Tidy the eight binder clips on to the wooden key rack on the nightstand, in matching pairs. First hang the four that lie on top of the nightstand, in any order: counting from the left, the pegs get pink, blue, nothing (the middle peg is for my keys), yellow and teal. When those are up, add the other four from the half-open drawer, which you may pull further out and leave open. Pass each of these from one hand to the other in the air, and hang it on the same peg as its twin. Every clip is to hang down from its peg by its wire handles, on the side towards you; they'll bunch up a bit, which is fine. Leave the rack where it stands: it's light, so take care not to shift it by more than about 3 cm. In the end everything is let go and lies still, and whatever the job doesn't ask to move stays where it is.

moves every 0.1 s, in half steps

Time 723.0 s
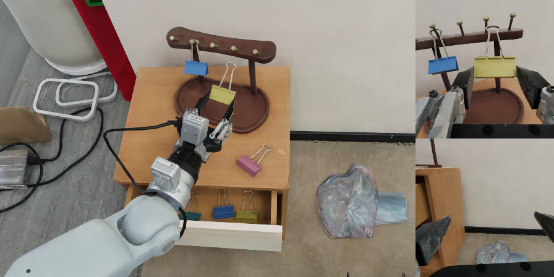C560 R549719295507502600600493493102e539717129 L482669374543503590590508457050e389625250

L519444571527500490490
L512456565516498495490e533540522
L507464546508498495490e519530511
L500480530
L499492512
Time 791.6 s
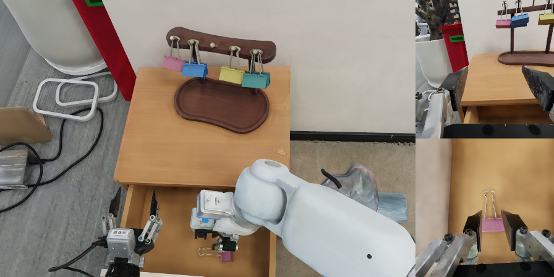C560 R466726312462593502503499600025e556624253 L435683331504500600600507496067e358640223

R476556502499502490500 L481494513517476485500
R486538499498500494500 L489498509511486489500e517538521
R498518502 L492500503504492496500e504528502
R502508502 L496504500
R502504498
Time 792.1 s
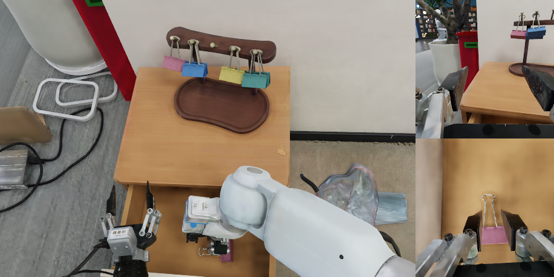C560 R464733312466594501503500600025e550627254 L432682332494494600600501506067e362645228

R500504498
R500504498
R500504498
hold
R502504498
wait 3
R496516496
R490530497
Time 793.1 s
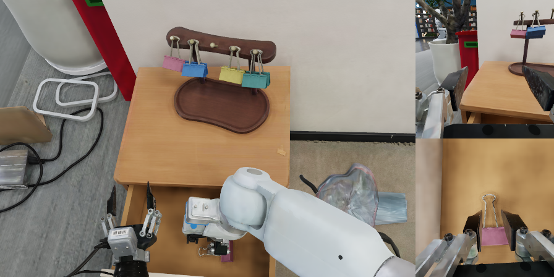C560 R463735312466594501503500600025e550628255 L433682332494494600600501506067e362646228

R488540497
R490542499 Le493516488
R496532500 Le493518486
R498520500
R500508504502500500475
